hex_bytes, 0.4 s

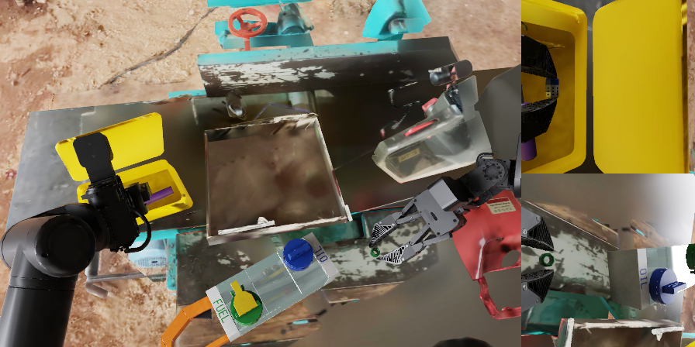R 230 745 236, -65 71 -29, -40 0 92, 24. L -273 736 357, -21 80 56, 93 0 36, 26. Camera 757, 0 88 48, 100 0 0

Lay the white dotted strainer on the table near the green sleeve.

8828047877FF8017FEAF28478047578027F6805FFF
